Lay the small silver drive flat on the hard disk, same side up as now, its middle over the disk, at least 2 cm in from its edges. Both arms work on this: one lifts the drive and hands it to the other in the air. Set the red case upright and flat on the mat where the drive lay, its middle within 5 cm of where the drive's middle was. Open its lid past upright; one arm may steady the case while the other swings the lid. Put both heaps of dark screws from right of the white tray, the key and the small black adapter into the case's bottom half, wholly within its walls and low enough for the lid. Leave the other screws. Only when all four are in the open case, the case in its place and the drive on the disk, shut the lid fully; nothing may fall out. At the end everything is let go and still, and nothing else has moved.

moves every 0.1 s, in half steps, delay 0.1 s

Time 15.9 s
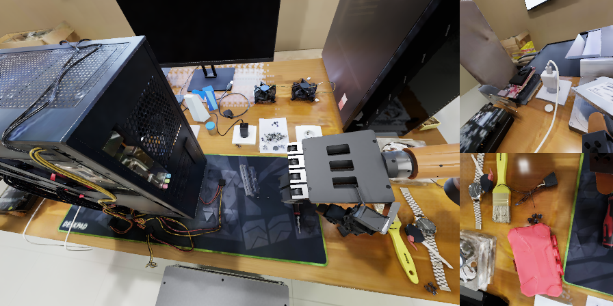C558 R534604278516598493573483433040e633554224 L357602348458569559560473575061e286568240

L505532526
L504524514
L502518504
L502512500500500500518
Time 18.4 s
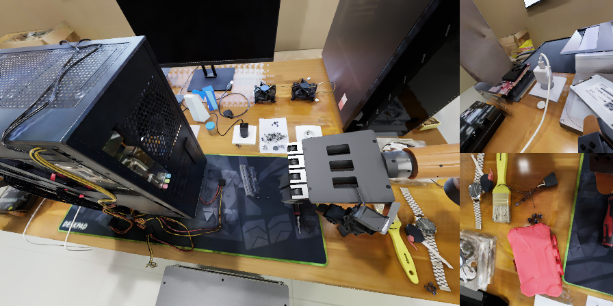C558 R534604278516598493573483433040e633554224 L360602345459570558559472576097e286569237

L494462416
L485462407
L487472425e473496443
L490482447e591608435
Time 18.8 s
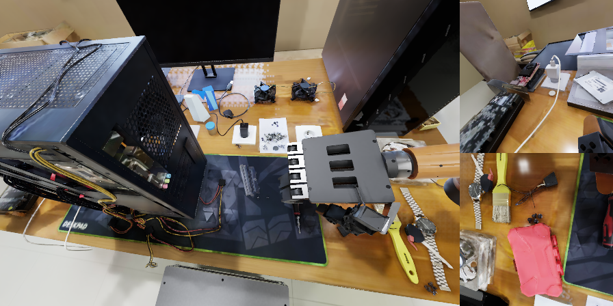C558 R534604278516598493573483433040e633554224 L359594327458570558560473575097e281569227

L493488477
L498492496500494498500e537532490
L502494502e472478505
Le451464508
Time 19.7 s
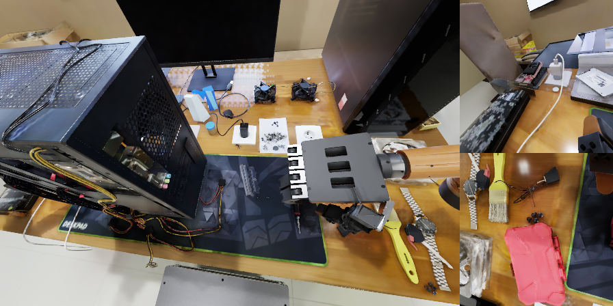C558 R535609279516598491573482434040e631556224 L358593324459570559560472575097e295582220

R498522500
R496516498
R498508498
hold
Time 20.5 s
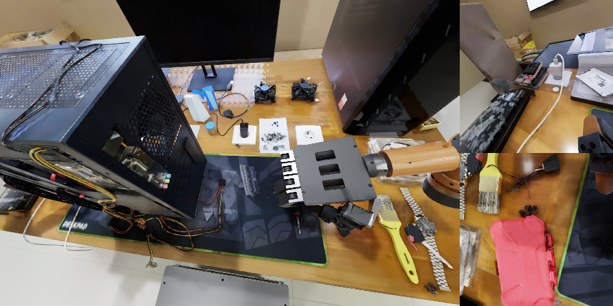C558 R533612279517598492581481445040e623557230 L358593324459570559560472575097e295582220

R484500504500476500500
R484500502500478500500
R490500503500488500500
R496500502
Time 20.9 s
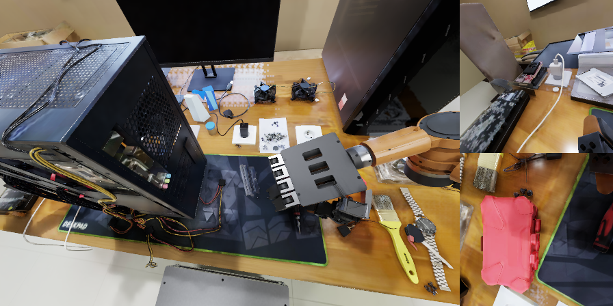C558 R530613280518598494588481457040e614555236 L358593324459570559560472575097e295582220

R500484498
R500470498
R502462496
R501456494
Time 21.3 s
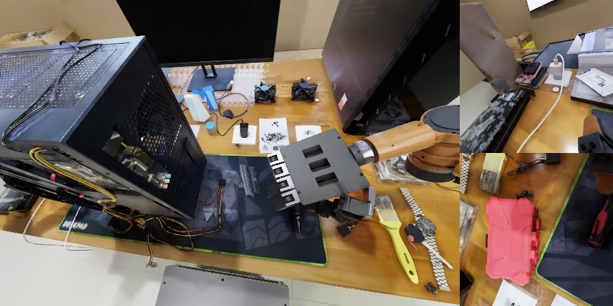C558 R530607279518598494588481457040e615554237 L358593324459570559560472575097e295582220

R502474498
R502494500
hold
hold
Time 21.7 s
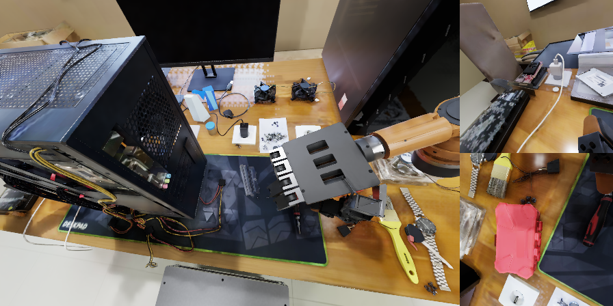C558 R530604278518598494589481457040e618553236 L358593324459570559560472575097e295582220

hold
R500502518511506505507
R500506536523510509507
R501508546530512515512
R501510556537514520510
R500512554537516520512
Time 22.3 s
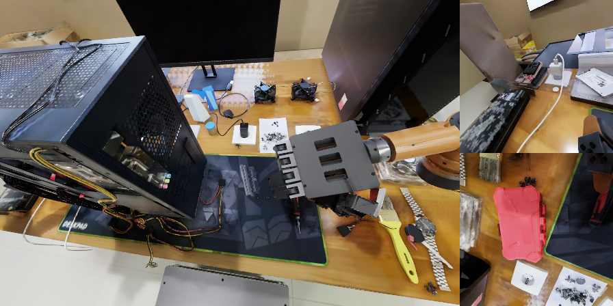C558 R530605289507598518585503447059e621557230 L358593324459570559560472575097e295582220

R498514553534516518509
R500528532520510512505
R500542514509504507500
R495534505
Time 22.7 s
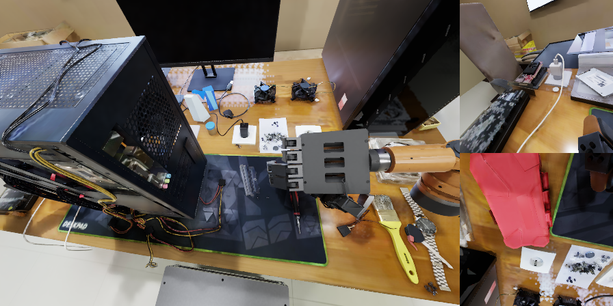C558 R530611298500593536580522443071e621565224 L358593324459570559560472575097e295582220

R488526499
R484512500
R482502500
R482500500
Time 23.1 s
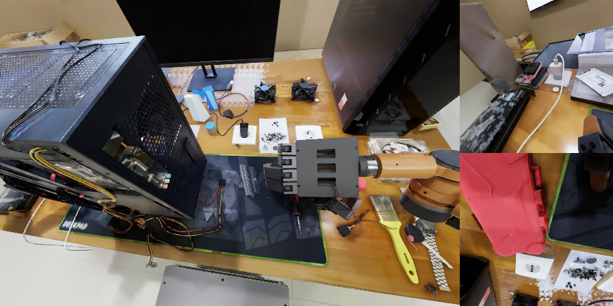C558 R527614298500594535579522443071e618567224 L358593324459570559560472575097e295582220

R482500500
R482500500
R482500500e482512500
R500482502e500504498
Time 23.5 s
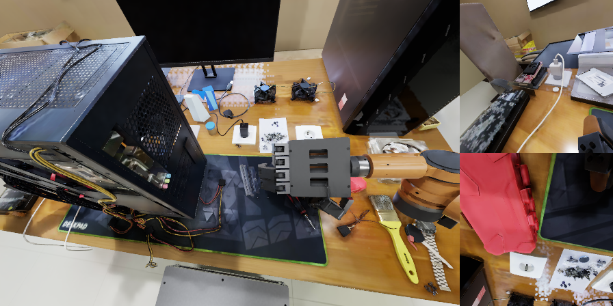C558 R523615298500594535580521443071e617567225 L358593324459570559560472575097e295582220

R521460504
R525454503
R521452504
R510472503
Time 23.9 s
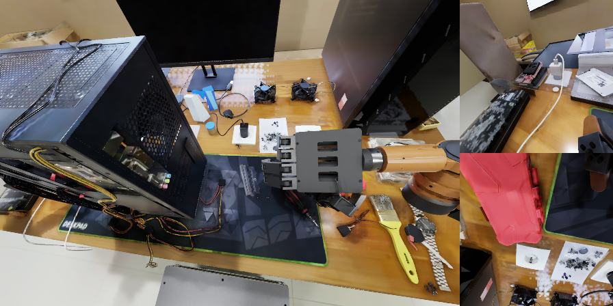C558 R527605298500594535579522443071e619566225 L358593324459570559560472575097e295582220

R502492502
hold
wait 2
R502504484498496496524
R506506465495490495524
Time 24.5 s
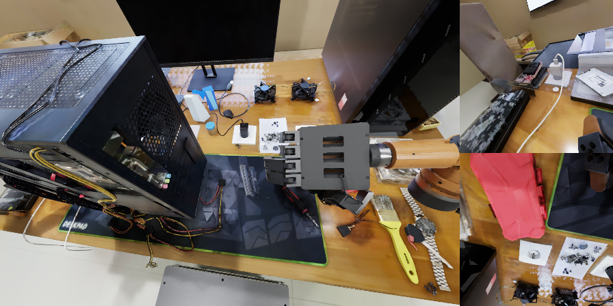C558 R528605297500594534580520444087e621564225 L358593324459570559560472575097e295582220

R507510459495486495535
R507516457495486493527
R505530475497492494511
R501542492
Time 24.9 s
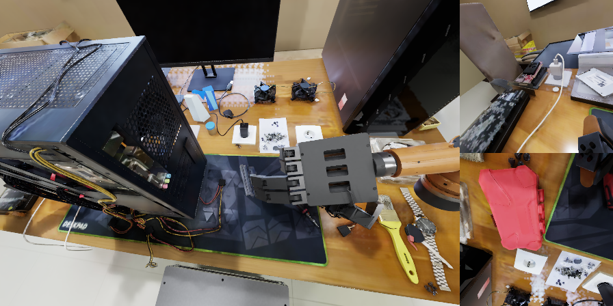C558 R529608289502595532586515451124e622564224 L358593324459570559560472575097e295582220

R491528491
R485512490
R483504492
R483500492
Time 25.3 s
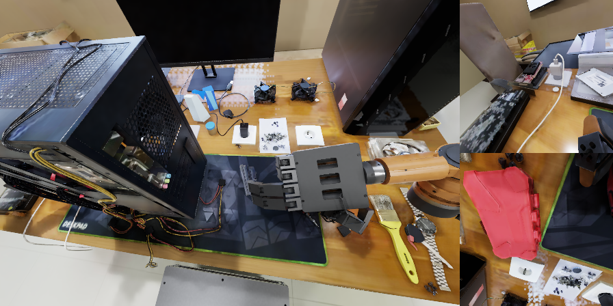C558 R527612288502595532586515451125e621565224 L358593324459570559560472575097e295582220

R483500492
R483500492
R502494498
R519488506
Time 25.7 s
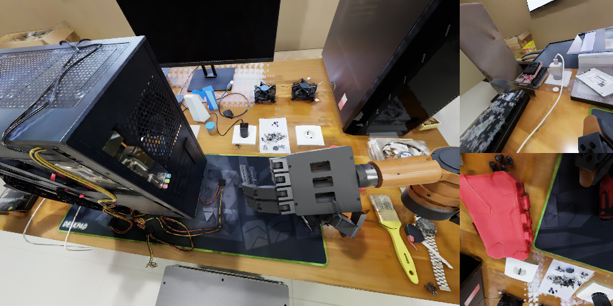C558 R525612286502595531586515451125e621565224 L358593324459570559560472575097e295582220

R522468512
R520450512
R518454512
R513464510
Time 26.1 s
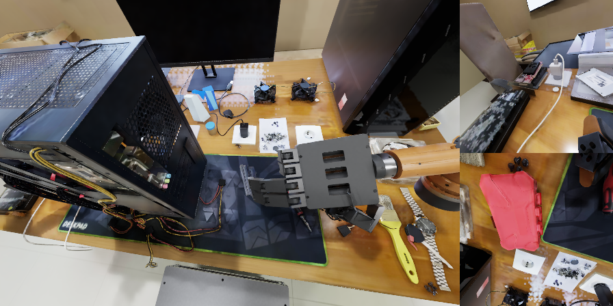C558 R529604288502595531586515451125e623562225 L358593324459570559560472575097e295582220

R507480505
R502496502
hold
hold
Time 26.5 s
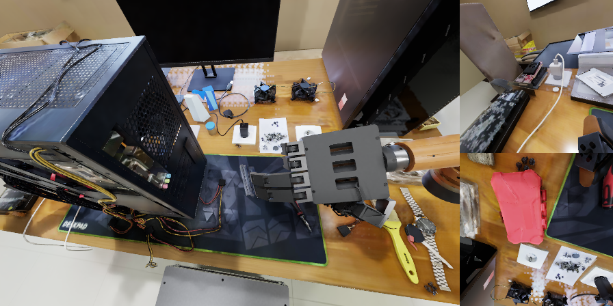C558 R530601289502595532586515451125e625560226 L358593324459570559560472575097e295582220

R515496506502498498500
R530492515
R562494529503496494500
R590500542507492489500
R604500546509492489494
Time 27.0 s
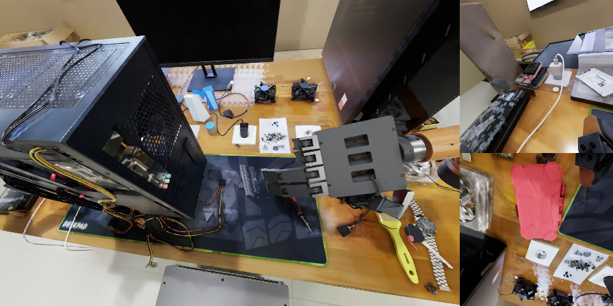C558 R543600295505594535589512455125e626556229 L358593324459570559560472575097e295582220

R608498545509494489494
R604498542509496489500
R599496535507496489500
R565502522505498491500
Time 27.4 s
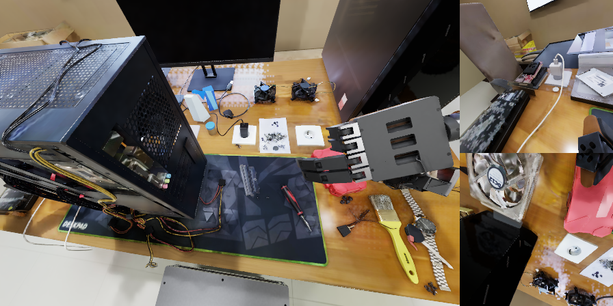C558 R566600303510591541592507461119e626549233 L358593324459570559560472575097e295582220

R536508514
R515506504
hold
hold
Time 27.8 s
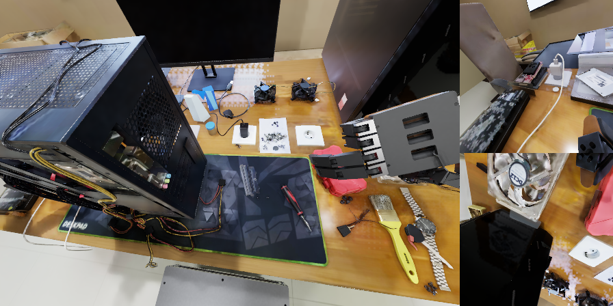C558 R570601305512590542592506461119e624548236 L358593324459570559560472575097e295582220

hold
R498526500
R498552500500498500500
R500554498
R498550498
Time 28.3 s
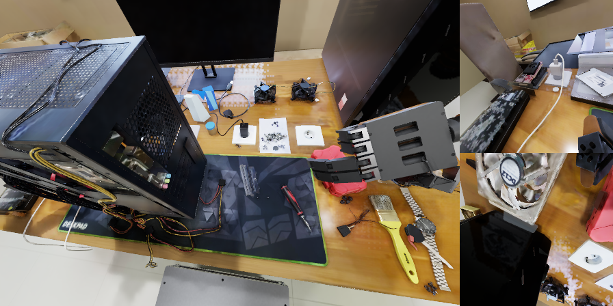C558 R570609305512590543592506461119e621550236 L358593324459570559560472575097e295582220

R496526497500500500487
R494504497500500500487
R494502499500500500484
R494504499500500500484
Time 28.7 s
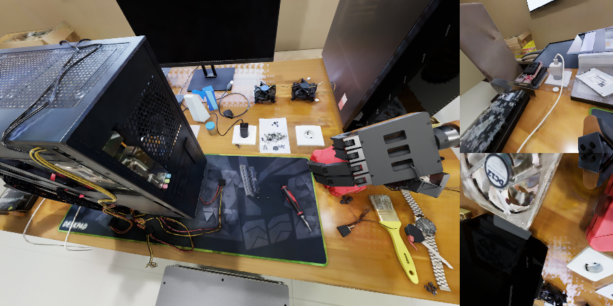C558 R569613305512590543592506461091e619552237 L358593324459570559560472575097e295582220

R496502498500500500486
R498500498500500500488
hold
hold
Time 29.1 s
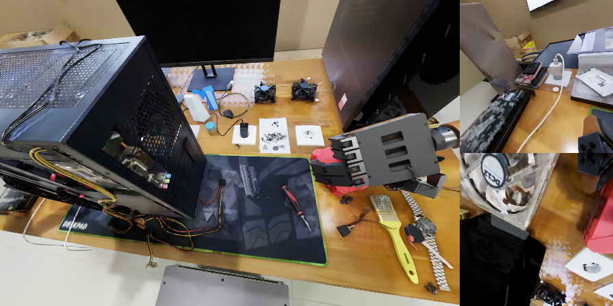C558 R568613304512590543592506461078e619552236 L358593324459570559560472575097e295582220

hold
hold
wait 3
R500482500
R500464500
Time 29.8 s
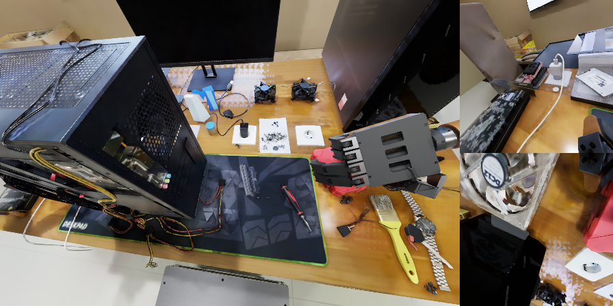C558 R568611304512590542592506461079e620551236 L358593324459570559560472575097e295582220

R502460502
R502462502
R500478502
R500494500
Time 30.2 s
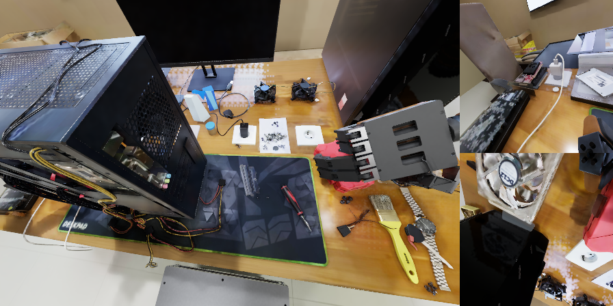C558 R568604304512590543592506461079e623549235 L358593324459570559560472575097e295582220

hold
hold
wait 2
R481498510500506502500
R464496520500512504500
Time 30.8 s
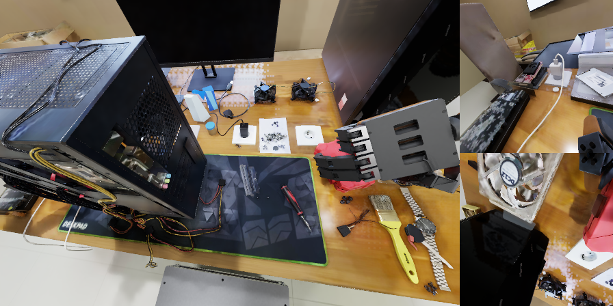C558 R567604305512590542591507459079e624550234 L358593324459570559560472575097e295582220

R437496528501522510500
R416498536502530514500
R409498529502530514500
R406496523501532512500
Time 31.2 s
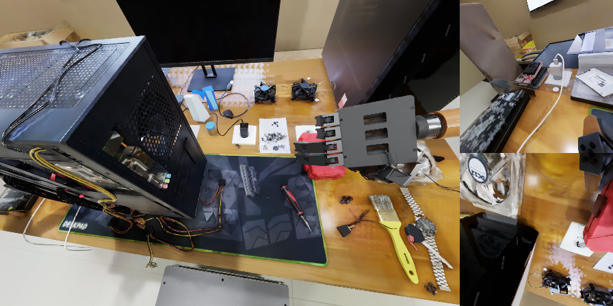C558 R551603313514590541579515441079e624556230 L358593324459570559560472575097e295582220

R413498510501532510500
R418498502501532510500
R422498491499532508500
R425500483499532506500
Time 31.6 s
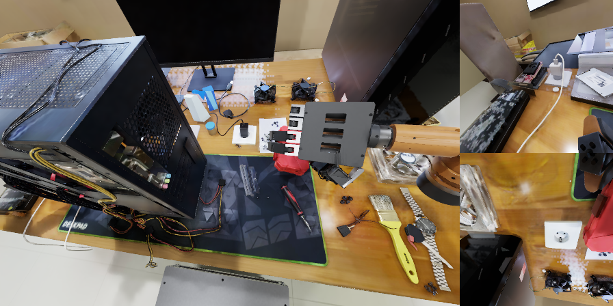C558 R533603315518591537560520422079e622565224 L358593324459570559560472575097e295582220

R432500474500530504500
R437500465500530504500
R445502458500528502500
R450504454500526502500
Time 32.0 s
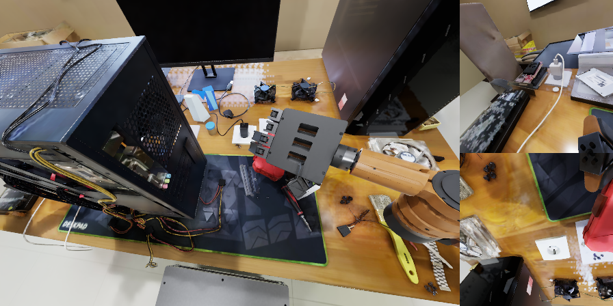C558 R520603309524592531538521410079e618570219 L358593324459570559560472575097e295582220

R457504445500524500500
R463502440498526500500e485490522
R468504433498526498500e468500518
R469502427496526497500
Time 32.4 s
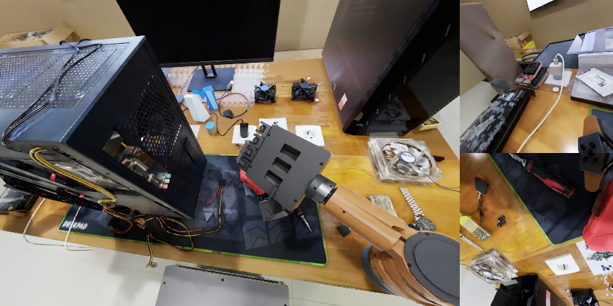C558 R513604297531592525517520404079e611572220 L358593324459570559560472575097e295582220

R472502415492524497500
R475504406489524495500
R478506402487526493500
R480506398487526493500
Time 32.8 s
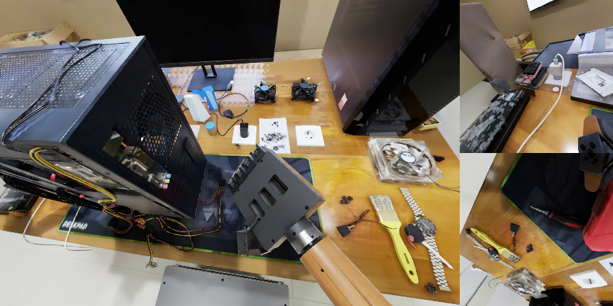C558 R509604278540591511497513401079e596579216 L358593324459570559560472575097e295582220

R483512411487520495500
R489516423489518495500
R495526456494510497500e466514466
R494532483
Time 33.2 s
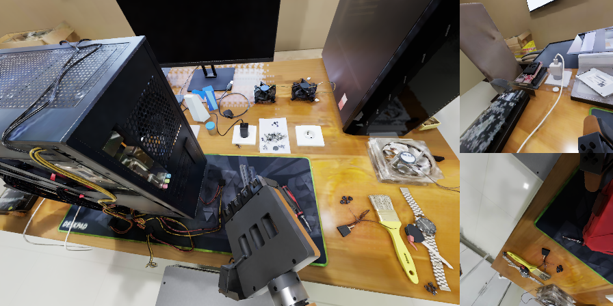C558 R507608262543590499485506401079e582584209 L358593324459570559560472575097e295582220

R502526496
R502520500
R500510500500500498519
R502502498500500498519
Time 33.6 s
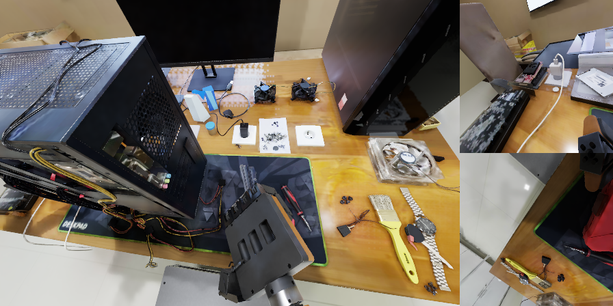C558 R507612262544590498484506401090e583585207 L358593324459570559560472575097e295582220

R503496494500500500521
R505494489500500500515
R509494495499496510511
R514492500498490520506
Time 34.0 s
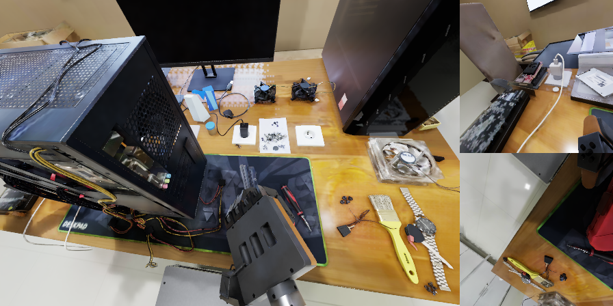C558 R508611260540591499486505401117e588584206 L358593324459570559560472575097e295582220

R523498509497486527500
R526502513498482534500
R534506516498482532500
R534508516498482532500
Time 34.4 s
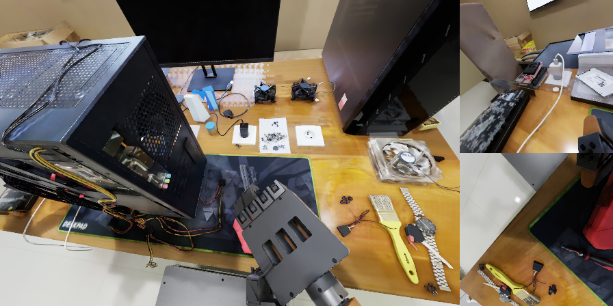C558 R511611262515599500498500400119e610581204 L358593324459570559560472575097e295582220

R530506515499486526500e588468463
R528508513500490516500e560478465
R515504508499496508500
R509504505
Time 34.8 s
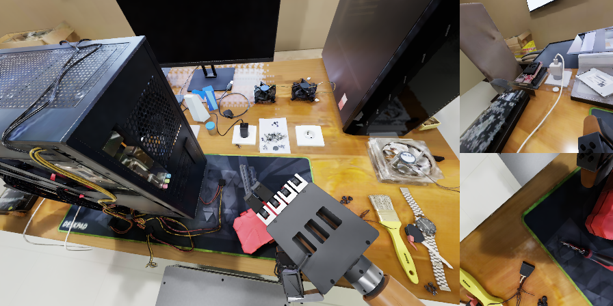C558 R516611264500600500506500400119e625575199 L358593324459570559560472575097e295582220

hold
hold
hold
R497500504500500500480
R491500509500500500480
